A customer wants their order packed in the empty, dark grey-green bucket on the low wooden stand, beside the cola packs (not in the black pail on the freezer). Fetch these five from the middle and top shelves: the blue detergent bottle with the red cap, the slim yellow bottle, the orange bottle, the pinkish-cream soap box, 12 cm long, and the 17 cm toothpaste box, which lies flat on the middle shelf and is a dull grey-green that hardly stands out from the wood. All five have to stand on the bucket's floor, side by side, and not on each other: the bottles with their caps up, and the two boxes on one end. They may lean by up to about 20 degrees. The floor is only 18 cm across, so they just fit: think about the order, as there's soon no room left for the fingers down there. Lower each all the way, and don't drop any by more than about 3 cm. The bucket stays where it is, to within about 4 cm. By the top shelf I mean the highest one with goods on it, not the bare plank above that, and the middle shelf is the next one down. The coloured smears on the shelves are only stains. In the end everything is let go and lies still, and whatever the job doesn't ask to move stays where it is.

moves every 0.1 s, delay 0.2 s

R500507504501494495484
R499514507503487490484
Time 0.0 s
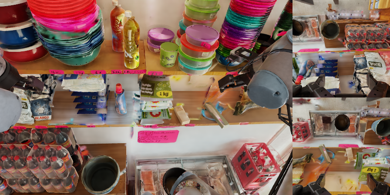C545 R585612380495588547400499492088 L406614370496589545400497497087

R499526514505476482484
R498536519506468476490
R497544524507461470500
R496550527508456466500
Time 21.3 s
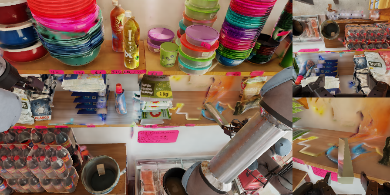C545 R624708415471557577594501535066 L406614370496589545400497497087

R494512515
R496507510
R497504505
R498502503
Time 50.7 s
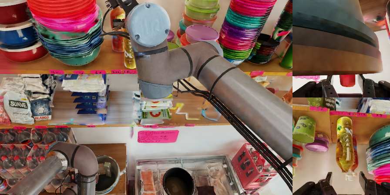C545 R494565409486538592401500485060 L425810397533531589406500534055

R481497549 L482461457
R484498549 L486452467497500500500
R488499546 L491445479495500500500
R492500539 L500433497488500501500
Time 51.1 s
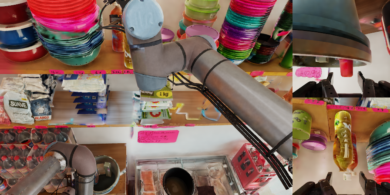C545 R490564418486538592401500485060 L421804388533531589406500534055

R495500532 L507423512482499501500
R497500522 L506408519477499501500
R498500514 L504397521473499501500
R499501508 L495389516473499501500
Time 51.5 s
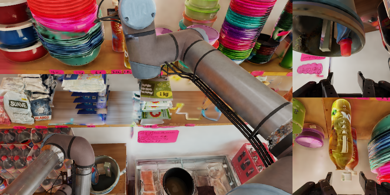C545 R488564427486538592401500485060 L421788388532541585406503534055

R499501505 L487384510473499501500
R500501502 L480381503474499501500
L476380498476498501500
L475380491478496502500
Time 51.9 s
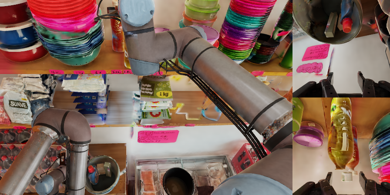C545 R488564429486538592401500485060 L420761393532559574406511532055

L476380487479495503500
L478382482482493504500
L480384478483492505500
L482388474486491506500
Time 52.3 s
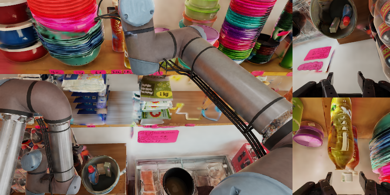C545 R488564429486538592401500485060 L415732392529573562405515526055

L483391472488490507500
L486393470490490508500
L486394469491489508500
L487393467492489509500
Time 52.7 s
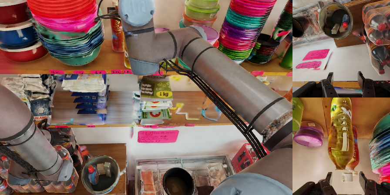C545 R488564429486538592401500485060 L411705387520581555402513517055

L488391466492489509500
L488390464493489510500
L489391462493488510500
L490402464494489509500
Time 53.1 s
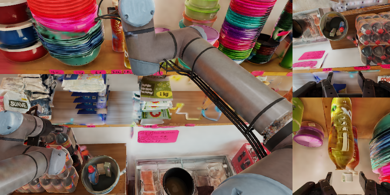C545 R488564428486538592401500485060 L408680380510586550401507508055

L491413467495491508500
L493438475496494506500
L495459483498496504500
L497477490499498502500
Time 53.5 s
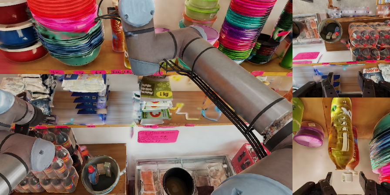C545 R488564428486538592401500485060 L406657372499589546400499499055

L498488495
L499493498
L500496499
L500497500
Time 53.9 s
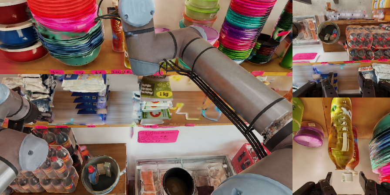C545 R488564428486538592401500485060 L406653370497589545400498497055

hold
hold
hold
hold
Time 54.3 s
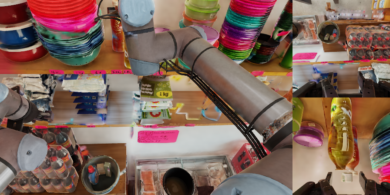C545 R488564428486538592401500485060 L406651370497589545400498497055

hold
R500500500500500500460
R500500500500500500460
R500499500500500500460
hold
